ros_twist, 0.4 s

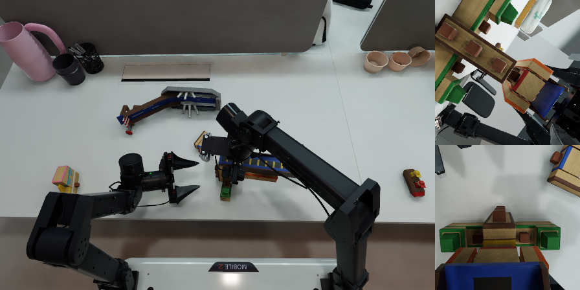R 318 2 136, 5 26 -96, 99 -14 1, 67. L 290 109 105, 20 -97 -16, 54 -3 84, 85. Camera 2 7 865, 46 4 -89, 1 -100 -4

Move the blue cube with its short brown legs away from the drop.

right_twist: {linear: {x: 0.001, y: 0.001, z: -0.011}, angular: {x: 0.00, y: 0.00, z: 0.00}}
right_gripper: {position: 0.026}
left_twist: {linear: {x: 0.000, y: 0.000, z: 0.000}, angular: {x: 0.00, y: 0.00, z: 0.00}}
left_gripper: {position: 0.085}
